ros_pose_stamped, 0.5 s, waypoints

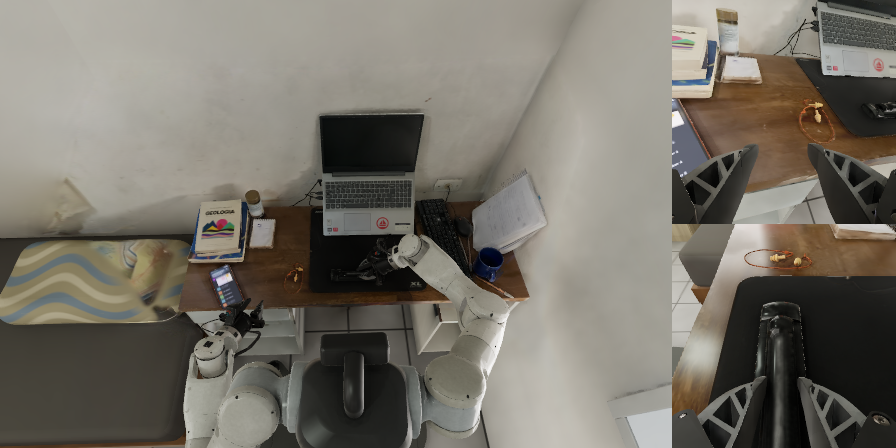R 480 -65 26, 2 72 -69, 100 -2 0, 28. L 345 297 94, 83 -31 -47, -25 -95 18, 43. Camera -123 35 1239, 56 -1 -83, -2 -100 0
right_pose: {position: {x: 0.4798, y: -0.0650, z: 0.0262}, orientation: {x: -0.657, y: -0.644, z: -0.280, w: 0.273}}
right_gripper: {position: 0.0278}
left_pose: {position: {x: 0.3455, y: 0.2965, z: 0.0937}, orientation: {x: 0.855, y: -0.067, z: 0.494, w: 0.142}}
left_gripper: {position: 0.0428}

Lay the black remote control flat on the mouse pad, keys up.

right_pose: {position: {x: 0.4799, y: -0.0649, z: 0.0259}, orientation: {x: -0.659, y: -0.644, z: -0.276, w: 0.273}}
right_gripper: {position: 0.0163}
left_pose: {position: {x: 0.3534, y: 0.2925, z: 0.1007}, orientation: {x: 0.850, y: -0.077, z: 0.492, w: 0.170}}
left_gripper: {position: 0.0677}
